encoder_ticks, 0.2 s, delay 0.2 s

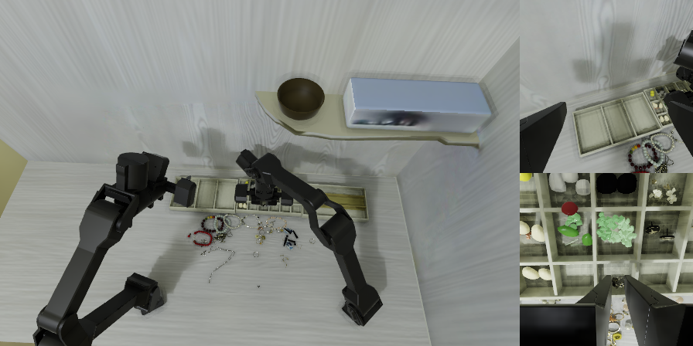R joints -5 129 106 -69 0 44, 315 -20 43, -2 -2 -100, -3 -100 2, 9. L joints 42 57 68 -49 0 1, 281 226 295, 75 -23 -62, -30 -95 -1, 86. Camera -91 -5 986, 49 0 -87, 4 -100 2
1994,3513,3255,1263,2044,2548,9,2529,2693,2822,1487,2043,2059,86

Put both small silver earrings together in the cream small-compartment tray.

1995,3515,3241,1282,2044,2547,24,2529,2693,2822,1487,2043,2059,86
